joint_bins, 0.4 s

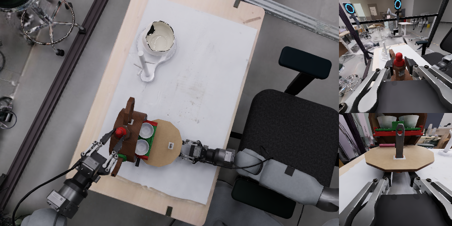R joints 77 -50 -149 105 31 16 -14, 390 -245 26, 88 41 -25, 42 -91 -1, 36. L joints -46 -66 96 -85 -99 -10 31, 535 -172 307, 9 -93 -35, -100 -9 -1, 29. Camera 399 -233 1037, 8 -11 -99, -78 -62 1

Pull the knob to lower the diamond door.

125 130 130 127 129 132 124 101 127 129 128 127 129 129 129 82
